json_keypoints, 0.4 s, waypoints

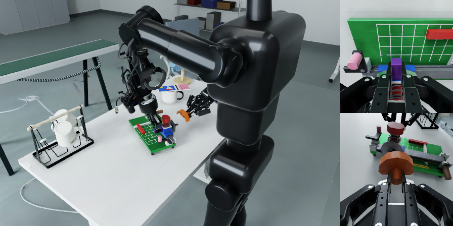R 270 -64 84, 33 80 -50, 94 -30 14, 21. L 322 97 77, -10 -24 -97, 90 -44 1, 16. Camera -257 801 704, 50 -69 -52, -81 -59 0
{"right": {"points": [230.5, -159.4, 144.1, 251.1, -57.5, 80.8, 289.4, -69.8, 86.6]}, "left": {"points": [334.4, 126.0, 192.4, 338.2, 89.1, 76.8, 305.9, 105.0, 76.3]}}

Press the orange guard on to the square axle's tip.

{"right": {"points": [210.4, -132.6, 126.5, 251.1, -29.8, 78.8, 269.0, -38.7, 79.3]}, "left": {"points": [334.4, 126.1, 192.4, 331.0, 92.7, 76.7, 313.1, 101.6, 76.4]}}
